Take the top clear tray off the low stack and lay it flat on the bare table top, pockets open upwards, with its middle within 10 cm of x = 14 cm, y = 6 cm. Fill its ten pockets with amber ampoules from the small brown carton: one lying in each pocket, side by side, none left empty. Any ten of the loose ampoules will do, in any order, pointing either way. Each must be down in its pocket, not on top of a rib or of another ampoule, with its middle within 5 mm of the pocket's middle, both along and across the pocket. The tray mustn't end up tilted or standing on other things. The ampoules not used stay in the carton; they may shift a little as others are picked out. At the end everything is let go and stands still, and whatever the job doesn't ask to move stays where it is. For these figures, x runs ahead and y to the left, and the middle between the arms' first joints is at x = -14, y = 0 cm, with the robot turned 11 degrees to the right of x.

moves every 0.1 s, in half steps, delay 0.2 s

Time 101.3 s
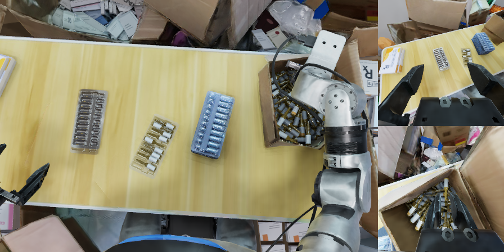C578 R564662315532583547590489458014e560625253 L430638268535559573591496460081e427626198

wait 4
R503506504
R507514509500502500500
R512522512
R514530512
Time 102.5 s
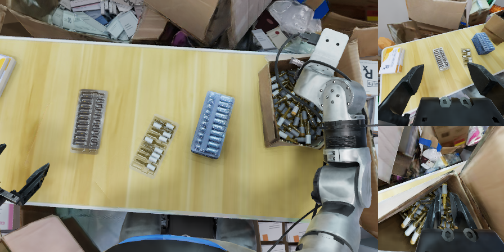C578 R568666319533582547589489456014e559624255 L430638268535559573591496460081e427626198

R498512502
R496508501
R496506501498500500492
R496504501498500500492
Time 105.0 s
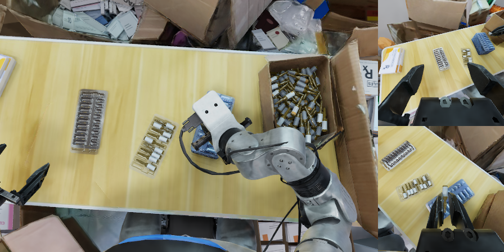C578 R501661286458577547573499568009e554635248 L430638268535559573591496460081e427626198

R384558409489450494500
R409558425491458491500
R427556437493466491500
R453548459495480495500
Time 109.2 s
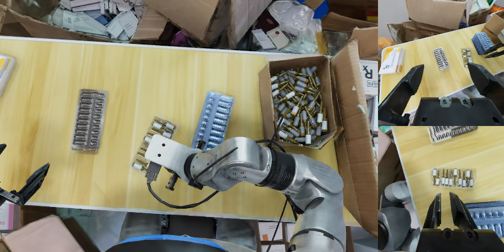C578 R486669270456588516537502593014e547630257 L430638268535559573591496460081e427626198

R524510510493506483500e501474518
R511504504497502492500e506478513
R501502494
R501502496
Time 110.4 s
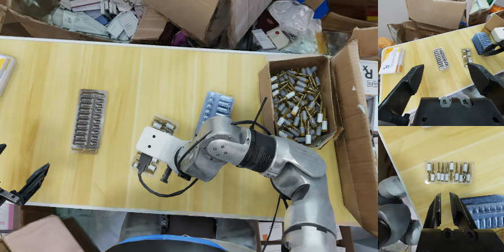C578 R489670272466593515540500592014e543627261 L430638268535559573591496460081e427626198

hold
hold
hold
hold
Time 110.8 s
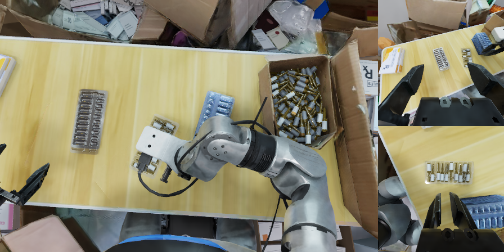C578 R489670272466593515540500592014e543627261 L430638268535559573591496460081e427626198

hold
hold
hold
hold
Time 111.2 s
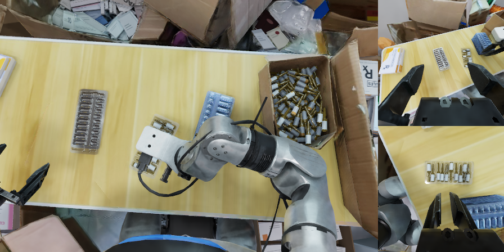C578 R489670272466593515540500592014e543627261 L430638268535559573591496460081e427626198

done
